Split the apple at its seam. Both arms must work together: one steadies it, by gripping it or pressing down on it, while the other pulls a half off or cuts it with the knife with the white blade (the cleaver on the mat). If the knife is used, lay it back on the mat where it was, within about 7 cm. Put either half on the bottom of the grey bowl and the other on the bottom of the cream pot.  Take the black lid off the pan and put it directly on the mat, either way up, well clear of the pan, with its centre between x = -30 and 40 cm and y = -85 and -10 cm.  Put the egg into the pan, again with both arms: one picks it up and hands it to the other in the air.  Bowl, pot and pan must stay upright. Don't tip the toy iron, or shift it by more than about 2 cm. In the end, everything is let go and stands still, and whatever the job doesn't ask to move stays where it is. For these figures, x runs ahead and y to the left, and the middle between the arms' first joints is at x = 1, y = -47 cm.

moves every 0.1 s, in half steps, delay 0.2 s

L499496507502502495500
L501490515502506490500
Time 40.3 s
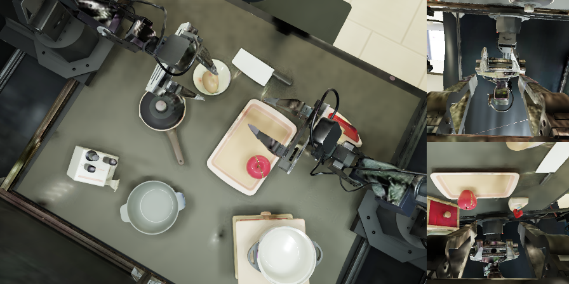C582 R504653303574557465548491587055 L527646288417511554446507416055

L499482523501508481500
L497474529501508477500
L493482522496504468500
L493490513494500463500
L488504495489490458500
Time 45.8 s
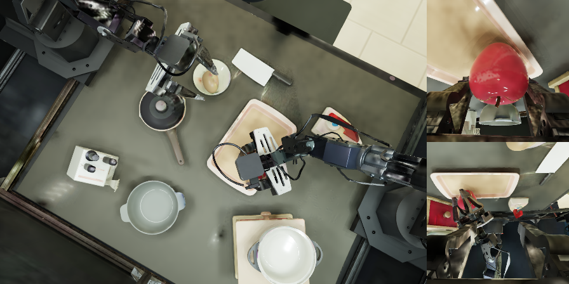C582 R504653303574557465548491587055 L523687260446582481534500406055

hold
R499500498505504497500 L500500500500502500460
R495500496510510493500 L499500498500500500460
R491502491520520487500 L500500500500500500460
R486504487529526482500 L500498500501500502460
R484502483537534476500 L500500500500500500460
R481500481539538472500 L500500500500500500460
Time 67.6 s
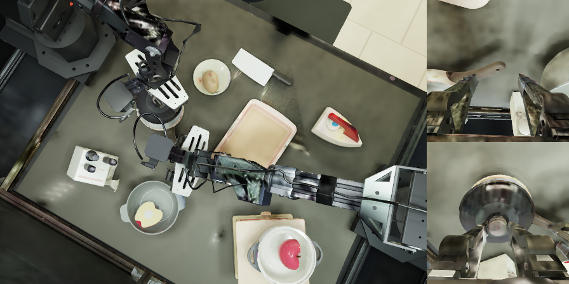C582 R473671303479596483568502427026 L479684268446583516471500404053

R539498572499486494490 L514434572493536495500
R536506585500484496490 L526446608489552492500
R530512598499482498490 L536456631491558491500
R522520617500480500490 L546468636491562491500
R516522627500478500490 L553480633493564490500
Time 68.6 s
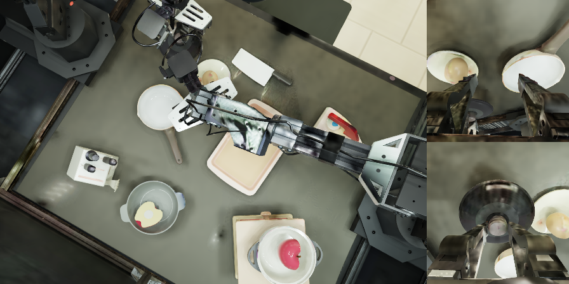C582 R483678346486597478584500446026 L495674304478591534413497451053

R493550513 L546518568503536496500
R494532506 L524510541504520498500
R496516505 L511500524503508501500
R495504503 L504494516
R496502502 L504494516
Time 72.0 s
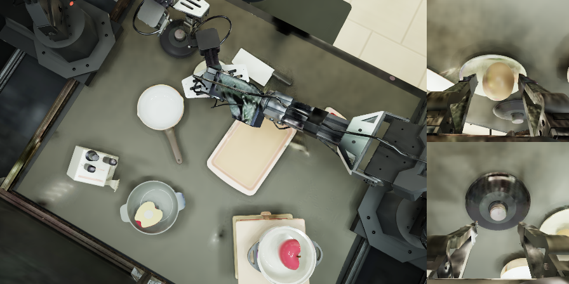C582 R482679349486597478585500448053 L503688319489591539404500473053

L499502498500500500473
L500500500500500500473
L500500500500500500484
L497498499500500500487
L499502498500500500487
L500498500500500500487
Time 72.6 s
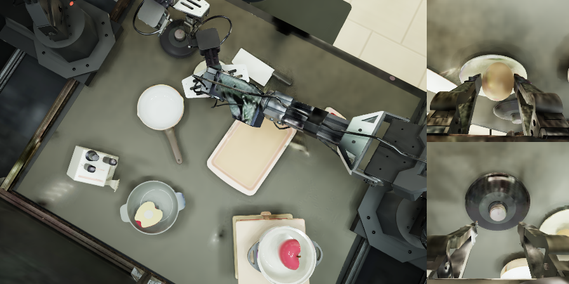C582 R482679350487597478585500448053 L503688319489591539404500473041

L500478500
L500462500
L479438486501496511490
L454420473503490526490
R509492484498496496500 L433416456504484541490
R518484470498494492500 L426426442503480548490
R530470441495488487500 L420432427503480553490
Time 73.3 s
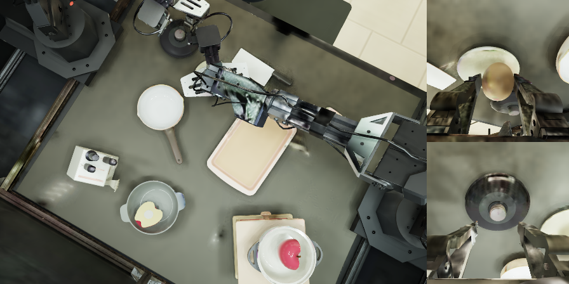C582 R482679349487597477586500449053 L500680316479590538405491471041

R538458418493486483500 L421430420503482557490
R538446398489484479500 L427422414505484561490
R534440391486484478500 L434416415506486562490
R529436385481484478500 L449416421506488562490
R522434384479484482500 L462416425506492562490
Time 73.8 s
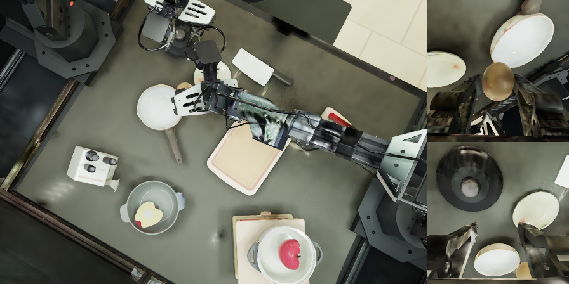C582 R489670333501596471591487461053 L485669302442573536420455460041

R513430384475484484500 L478422434507496560490
R505428382472484486500 L491426441508500557490
R495426385471486488500 L505434450507504555490
R489424386469486489500 L517442455508504553490
R483426396469488494500 L525460462508504545490
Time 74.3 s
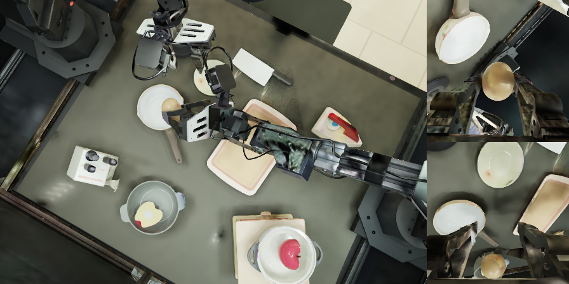C582 R491656309516588456593472478053 L481656290417541537445428457041

R478430403470490495500 L529472466510506540490
R479444427476494497500 L527486474509504529490
R482454441481496499500 L521494475507502521490
R491474466488498499500 L512502484503500510490
R497486481 L504504486
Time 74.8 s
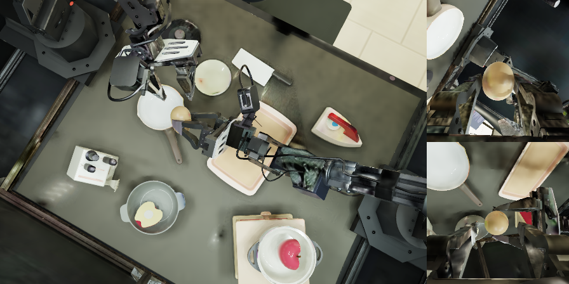C582 R487643292522578442594467491053 L487651286411515543464419454041

R502494490 L498508488
R501496493 L497504490
R502494492 L497506490
R501496493 L497506490
R501498493 L499506494
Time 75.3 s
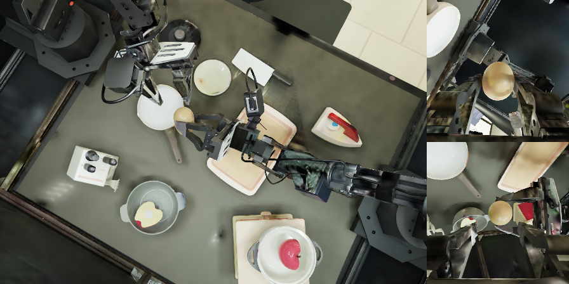C582 R486641290522577440594466492053 L488651285411513543466418454041

R500498496 L501504497
hold
hold
hold
hold
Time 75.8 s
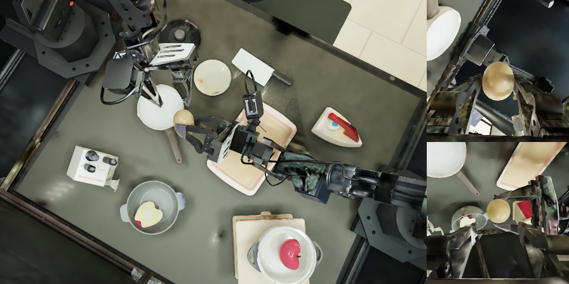C582 R486641289523576439594466492053 L488651284411513543466418454041

R505516488
R511534478
R514544472
R511550469
R508552473
R505550475
R502538487
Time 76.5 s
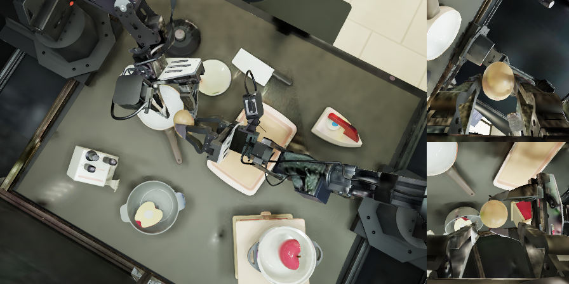C582 R490647283524575439593465492053 L488651284411514543466418454041

R496524497
R495514503
R495514503
R495514503
R494512506
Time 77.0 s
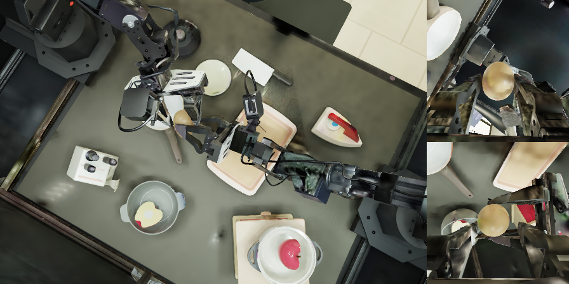C582 R491650281524575439593465493053 L488651284411514543466418454041

R496510505
R496506502
hold
R499504503
hold
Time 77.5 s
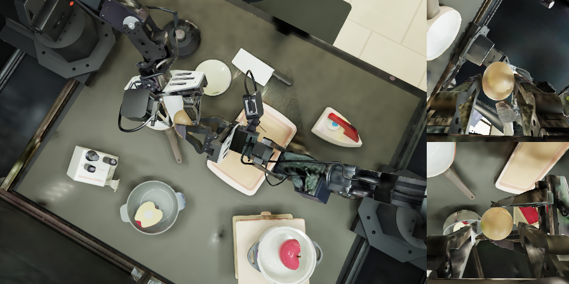C582 R490651281523576439594466492053 L488651284411514543466418454041

hold
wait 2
R500500500500500500473
R500500500500500500473
R499500498500500500484
R500500500500500500487
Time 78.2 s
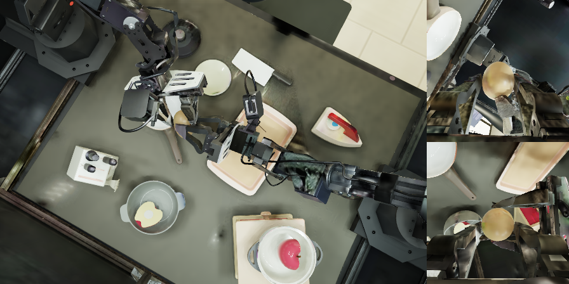C582 R490651281522576439594466492041 L488651284411514543466418454041

R500498500500500500487
R502500499500500500487
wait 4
L498500501501500502514
L498498501501500502514
L498498501501500502511
hold
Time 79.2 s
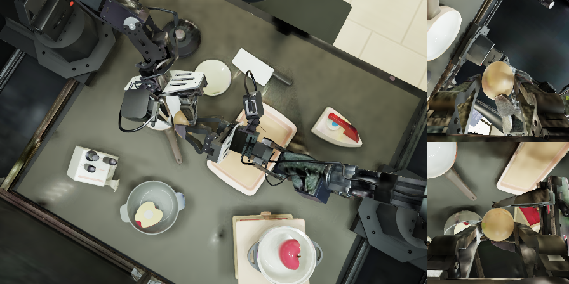C582 R490652281522577440594466492041 L488651284410513543466418453052

hold
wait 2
L516498491
L533494485
L552484474
L560474468
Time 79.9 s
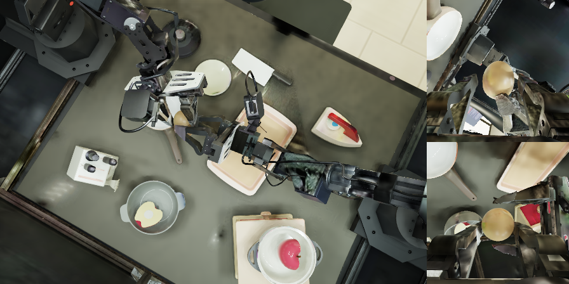C582 R490652281522577440594466492041 L490652283411513543465418454053

R493500513501500502490 L566470467
R486502528501500506490 L567472469
R476522540502502512490 L559476471
R470544546505504518490 L552482474
R461562546503504523490 L533490485
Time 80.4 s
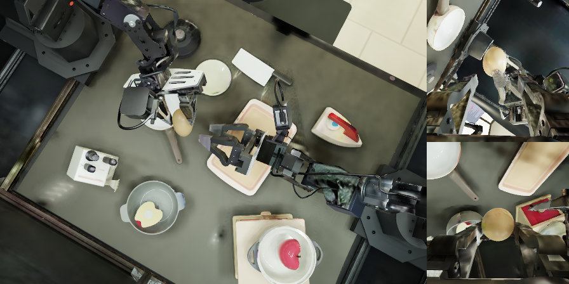C582 R488652284519577440595469491041 L503647277411513543466418453053

R456570544501504527490 L518498491
R443582546497504533490 L506504494
R432590548496506539490 L504506495
R431592541492504536490 L502504495
R436588532490502532490 L504504495
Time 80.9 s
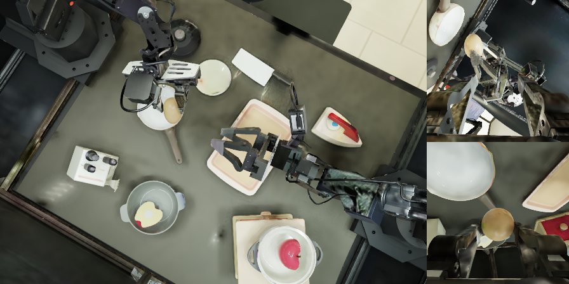C582 R479667293502579439598487486041 L506645276410512543467418453053

R454576520492500523490 L503502496
R470566512496498514490
R479556507499498507490
R483552507501498506490
R486536508
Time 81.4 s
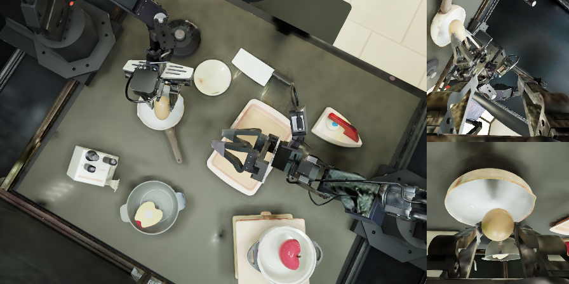C582 R473682297492576436599498484041 L507646275410513543466418453053

R485520506
R487508505
R487506505
R486506503
R487506505
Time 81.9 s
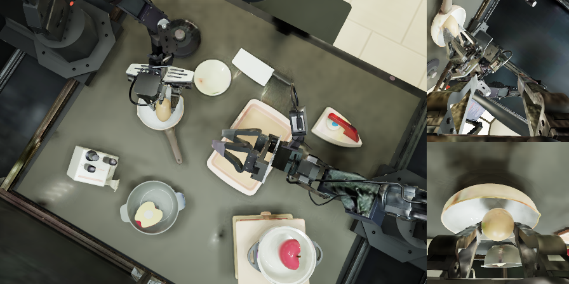C582 R473685297492576436599498485041 L507646275410513543466418453053

R488506504
R492504502
R496502500
hold
hold
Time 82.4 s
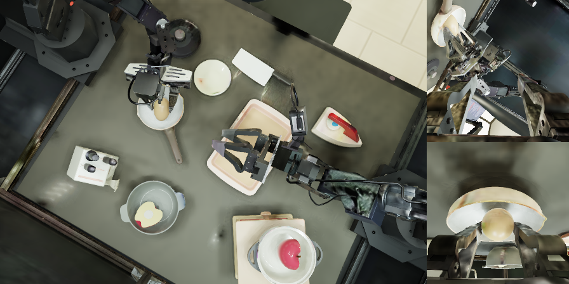C582 R472686298491576436599500485041 L507646275410513543466418453053

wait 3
R498500501500500500514
R500498500500500500514
R500500500500500500511
hold
hold
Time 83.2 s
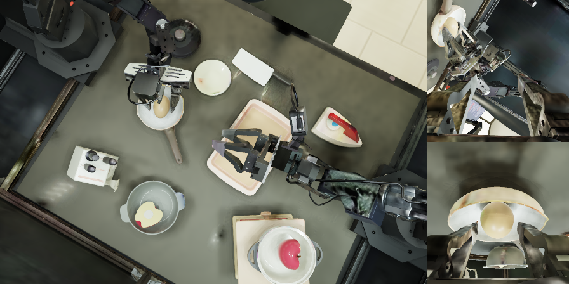C582 R471686298490576436599500485053 L507646275410513543466418453053

hold
hold
R502480504
R502460508
R507440512
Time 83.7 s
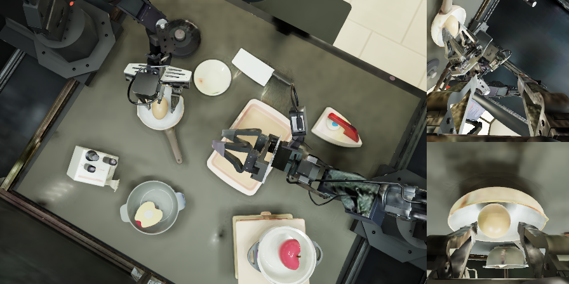C582 R471686298489576436599501485054 L507646275410513543466418453053

R513430516499500494500
R517422518499500494500
R517416523
R515422524
R512430523
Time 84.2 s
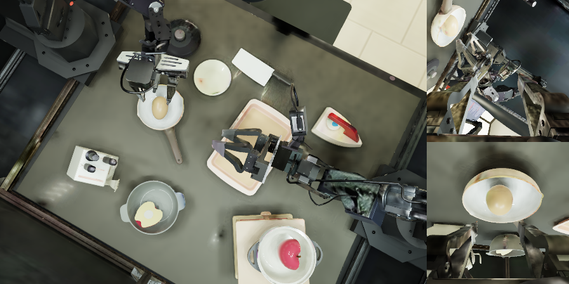C582 R470672301489576436599502485054 L507646275410513543466418453053

R510454515
R511474508
R512488501
R513490502
R513490500
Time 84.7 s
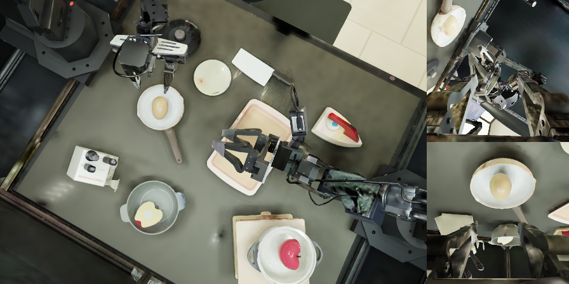C582 R470665304488576436599502484054 L507646275410513543466418453053

R510494502
R507496501
R504498500
hold
hold
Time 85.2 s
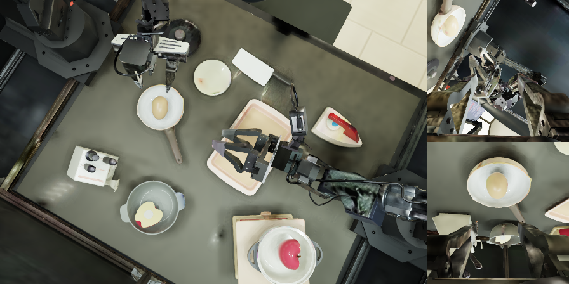C582 R472663304490576436599500485054 L507646275410513543466418453053

hold
hold
hold
hold
hold
